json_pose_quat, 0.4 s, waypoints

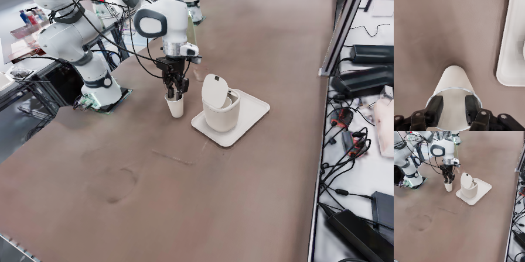R 405 24 98, -9 -26 -96, 95 -31 0, 32. Camera 841 -536 651, -36 56 -75, 90 41 -12
{"arm": {"position": [0.405, 0.024, 0.098], "rotation": [0.079, 0.802, 0.581, -0.111], "gripper": 0.032}}

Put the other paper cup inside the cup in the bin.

{"arm": {"position": [0.400, 0.022, 0.165], "rotation": [0.080, 0.802, 0.581, -0.113]}}
